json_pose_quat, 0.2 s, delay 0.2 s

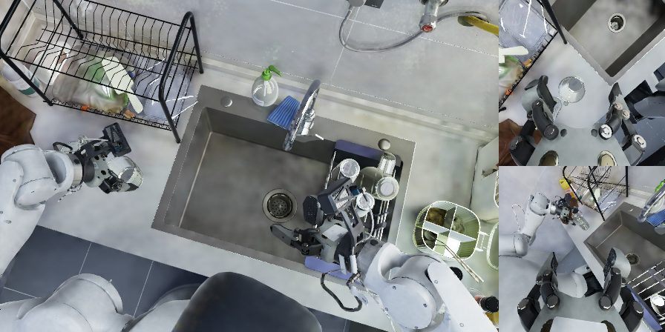R 328 16 397, 9 91 -40, 79 -31 -52, 90. L 280 413 174, 50 -30 -81, -53 -85 -1, 101. Camera 185 19 1173, 23 13 -96, 49 -87 0
{"right": {"position": [0.328, 0.016, 0.397], "rotation": [0.471, -0.761, -0.350, -0.275], "gripper": 0.090}, "left": {"position": [0.280, 0.413, 0.174], "rotation": [0.082, 0.915, -0.263, 0.295], "gripper": 0.101}}

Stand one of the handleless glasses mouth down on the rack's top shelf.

{"right": {"position": [0.373, -0.014, 0.309], "rotation": [0.383, -0.803, -0.375, -0.259], "gripper": 0.091}, "left": {"rotation": [0.082, 0.915, -0.263, 0.294], "gripper": 0.102}}
